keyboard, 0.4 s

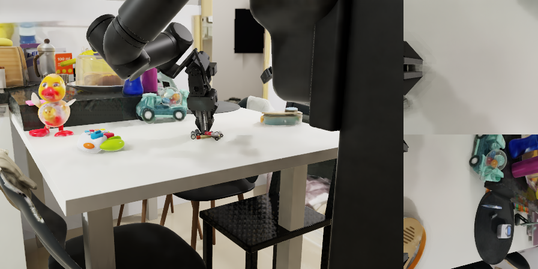R 220 122 1220, -55 60 59, 75 3 66, 107. L 11 252 1148, 10 93 36, 97 0 -25, 10. Camera 272, 0 23 97, 100 0 0

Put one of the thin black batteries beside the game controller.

L> a2 r30 s11 x10
